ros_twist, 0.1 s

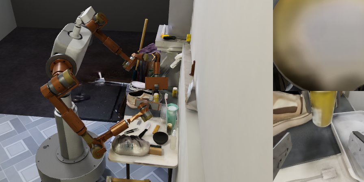R 464 -17 144, 19 82 -53, 97 -22 1, 50. L 486 63 129, 5 -53 -85, -100 -9 0, 34. Camera 519 -1561 1300, -9 82 -56, 99 10 0

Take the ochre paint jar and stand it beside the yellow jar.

right_twist: {linear: {x: 0.031, y: -0.096, z: 0.006}, angular: {x: 0.02, y: -0.01, z: -0.22}}
right_gripper: {position: 0.049}
left_twist: {linear: {x: 0.047, y: 0.057, z: 0.038}, angular: {x: 0.01, y: 0.02, z: 0.70}}
left_gripper: {position: 0.000}
